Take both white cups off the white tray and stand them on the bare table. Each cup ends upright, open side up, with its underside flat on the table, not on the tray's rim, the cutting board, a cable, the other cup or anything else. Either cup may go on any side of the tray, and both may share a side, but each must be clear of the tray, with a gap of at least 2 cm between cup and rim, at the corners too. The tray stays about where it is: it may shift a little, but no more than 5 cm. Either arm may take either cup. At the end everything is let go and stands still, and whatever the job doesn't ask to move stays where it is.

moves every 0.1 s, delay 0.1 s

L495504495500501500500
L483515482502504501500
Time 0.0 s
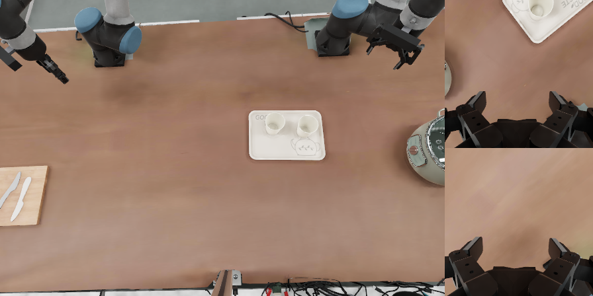C570 R350685382498600498424500565085 L614684387499600496424502565085

L465533464504509502500
L445555446506514503500
L427578434508518503500
L439567447507515503500
L432582447507517503500
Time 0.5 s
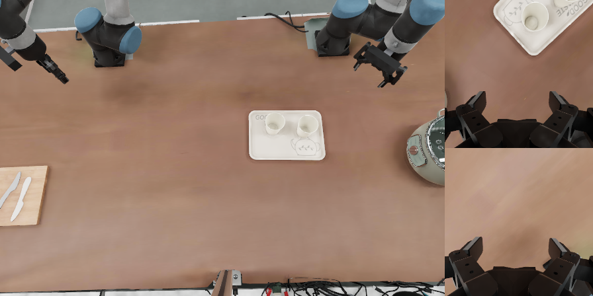C570 R350685382498600498424500565085 L603694375497600500430498572085

L430593453508518504500
L444576465506515503500
L443583470507515503500
L450580477506514503500
L459569484505512502500
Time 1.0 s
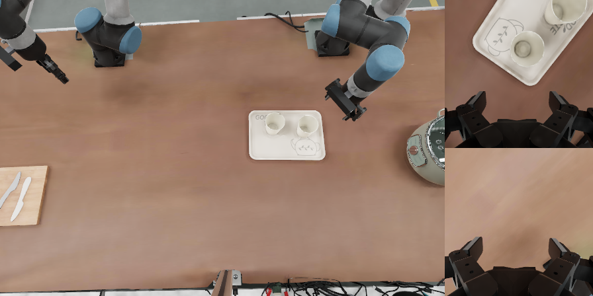C570 R350685382498600498424500565085 L583720360494599508444490582085

L471551490504508501500
L482533496503505501500
L491519500502503500500
L496511501
L498506502
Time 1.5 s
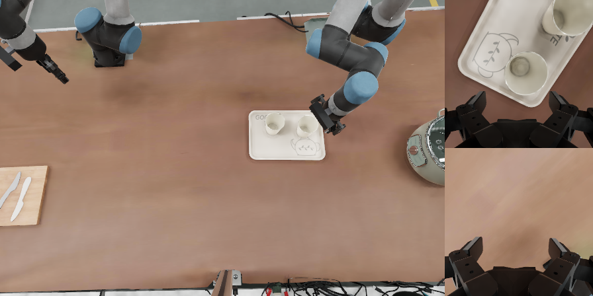C570 R350685382498600498424500565085 L576731356493599511450487586085

L499504502
L500503503
L500502502
L501501502
hold
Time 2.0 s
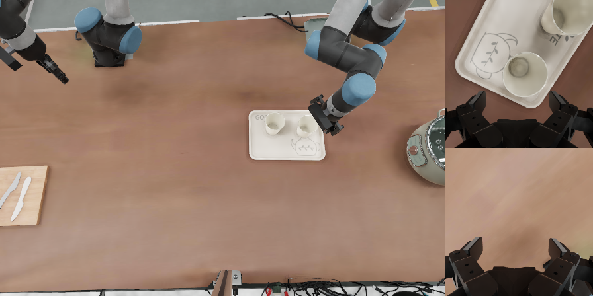C570 R350685382498600498424500565085 L575733357493599512451486586085

hold
hold
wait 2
L498502495500500500460
L497506490500500500460
L495509485500500500460
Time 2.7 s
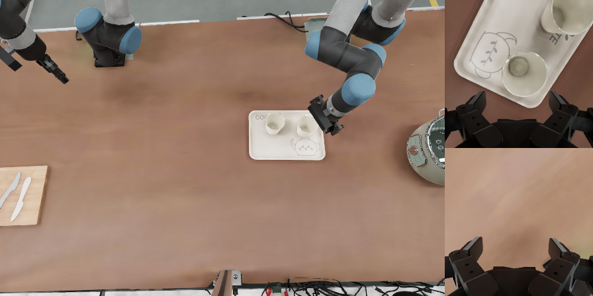C570 R350685382498600498424500565085 L575733357493599512451486586085

L494512482
L494513480500500500460
L494513480499500500470
L495515485499499500479
L496518490499499500485
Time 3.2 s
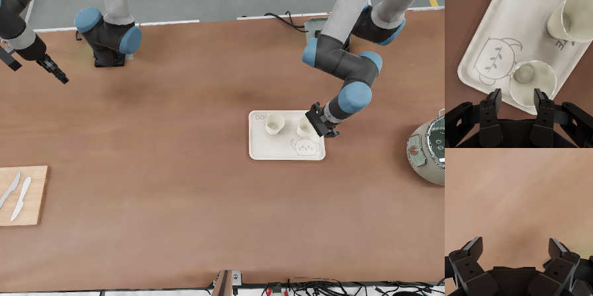C570 R350685382498600498424500565085 L574736353494599513451486586043

L498521494500499500488
L498523497500500500494
L499524499
L499525501
L499522501
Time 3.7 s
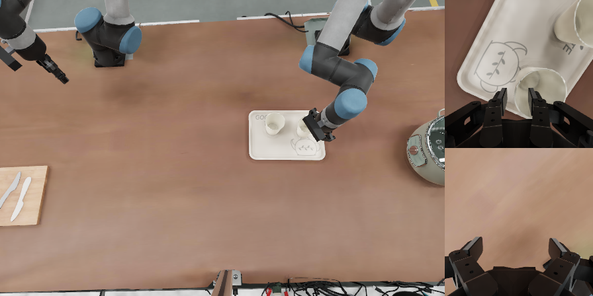C570 R350685382498600498424500565085 L573742351493599512451486586030

L499517501
L499512501
L499507501500500500470
L499503500500500500470
L500501500500499500470
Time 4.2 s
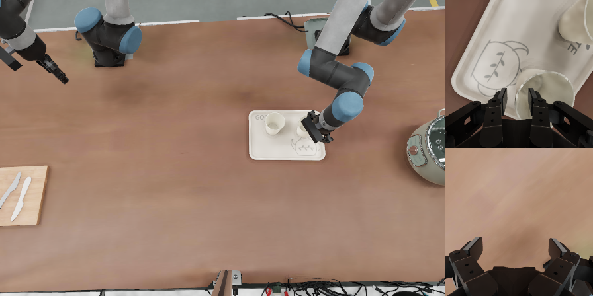C570 R350685382498600498424500565085 L573747351493599512451486586030

hold
L500500500500499500477
L500500500500500500491
L500494500500500500494
L500488500500500500494
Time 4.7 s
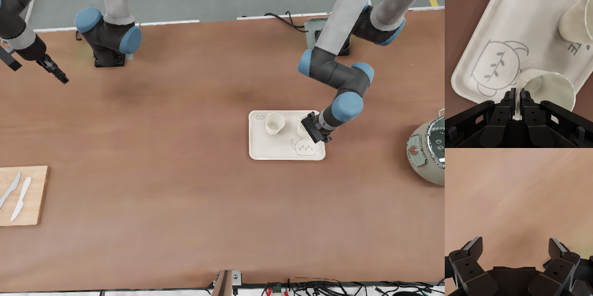C570 R350685382498600498424500565085 L573747351493599512451486586006

L500482500500500500494
L499478499
L499475499
L499473499
L499472498
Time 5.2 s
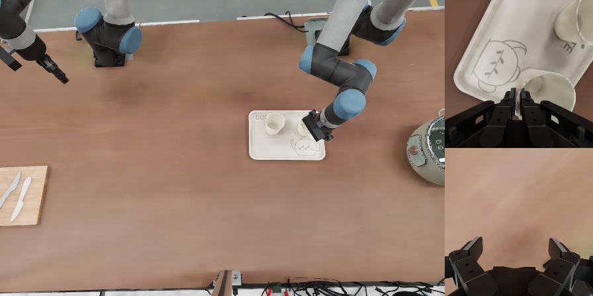C570 R350685382498600498424500565085 L573742352494599513451486586006

L499477498
L498483498
L498488498
L499492498
L499495499
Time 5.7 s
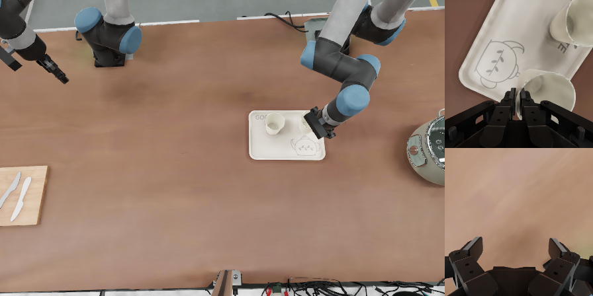C570 R350685382498600498424500565085 L573737352494599513451486586006

L499496499
L499497499
L499498499
hold
hold
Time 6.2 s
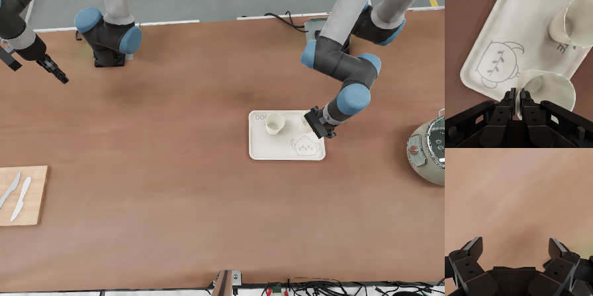C570 R350685382498600498424500565085 L573736351493599512451486586006

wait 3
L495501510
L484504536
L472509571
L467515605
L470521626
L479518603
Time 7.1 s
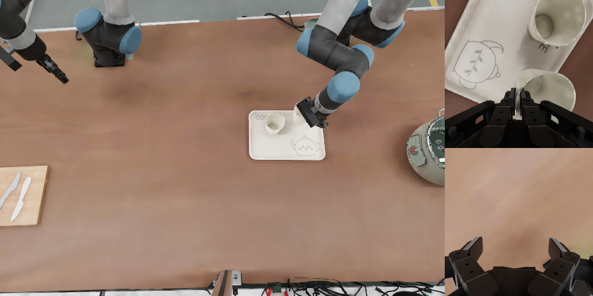C570 R350685382498600498424500565085 L565738369493599512451486586006

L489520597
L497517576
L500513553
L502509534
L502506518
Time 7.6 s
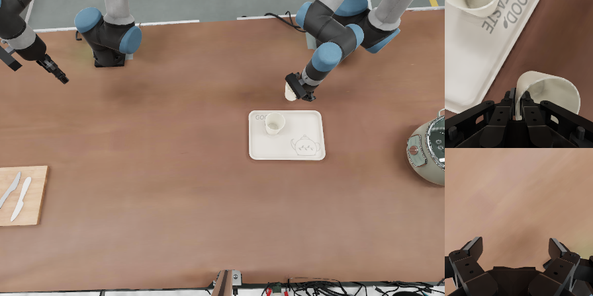C570 R350685382498600498424500565085 L562742392493599512451486586005

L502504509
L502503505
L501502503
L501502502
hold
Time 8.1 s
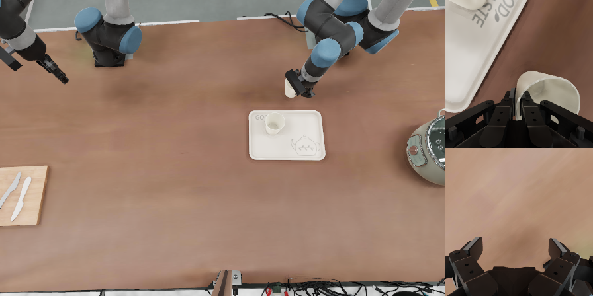C570 R350685382498600498424500565085 L562743396493599512451486586005

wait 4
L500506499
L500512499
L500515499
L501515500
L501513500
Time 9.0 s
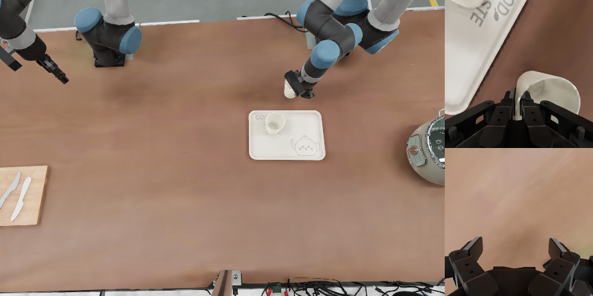C570 R350685382498600498424500565085 L562746396493599512451486586005

L501509500
L501506500
L501503500500500500533
L501501500500500500533
L501500500500500500533
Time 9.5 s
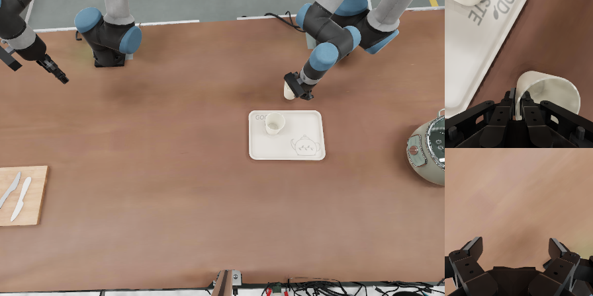C570 R350685382498600498424500565085 L562748396493599512451486586005

L501499500500500500533
L501493499500500500528
L501487498500500500514
L501481497
L501477496
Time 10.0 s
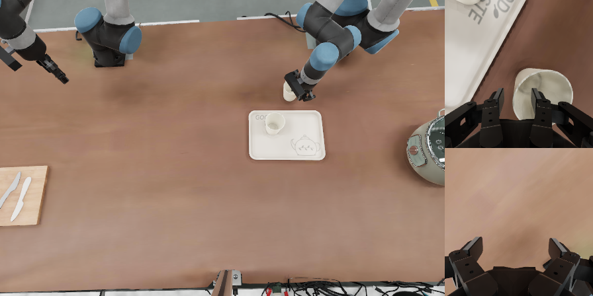C570 R350685382498600498424500565085 L562747396493599512451486586038

L501475496
L501474496
L501473496
L500472496
L500477496
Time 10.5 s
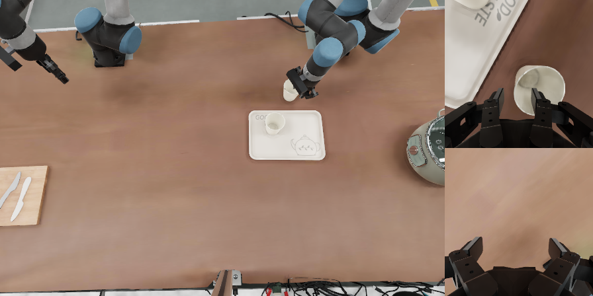C570 R350685382498600498424500565085 L563740395494599512451486586038

L499483497
L499489498
L499493498
L499495498
L499496498
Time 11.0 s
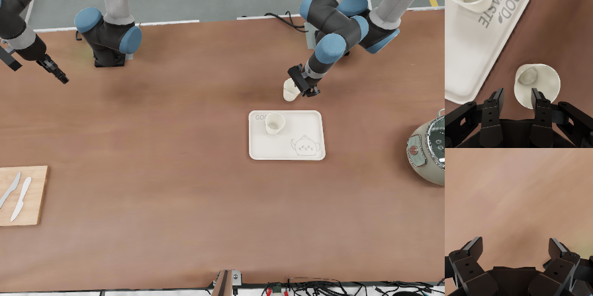C570 R350685382498600498424500565085 L563736395494599512451486586038

L499496499
L499497499
hold
hold
hold
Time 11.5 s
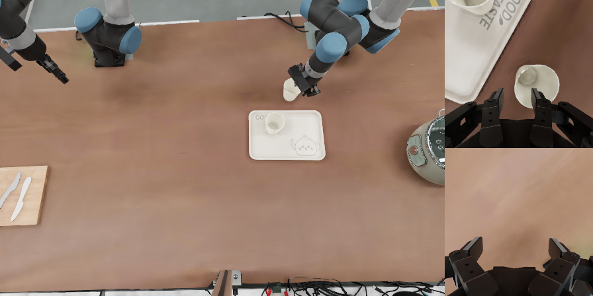C570 R350685382498600498424500565085 L563735394493599512451486586038

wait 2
L494499492
L480494470
L461490440
L445490410
L437495388
L450499408
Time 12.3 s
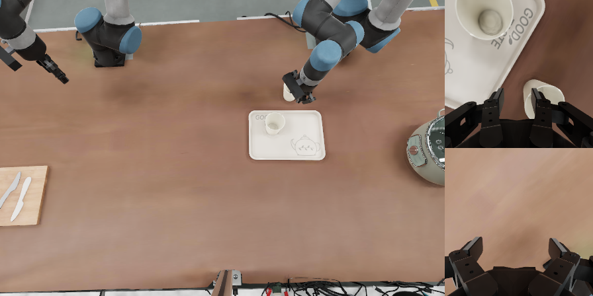C570 R350685382498600498424500565085 L553732379493599512451486586038

L456506410
L467509428
L478509449
L487507468
L493506483
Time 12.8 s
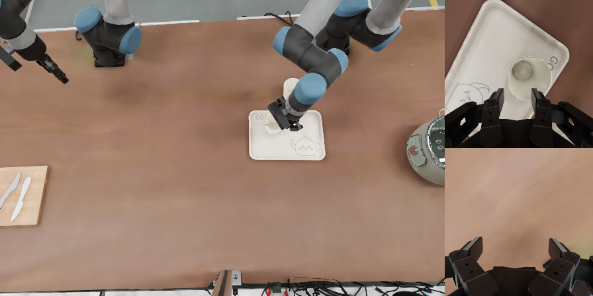C570 R350685382498600498424500565085 L542733357493599512451486586038

L497504492
L499503496
L500503498
L501503499
L501502500
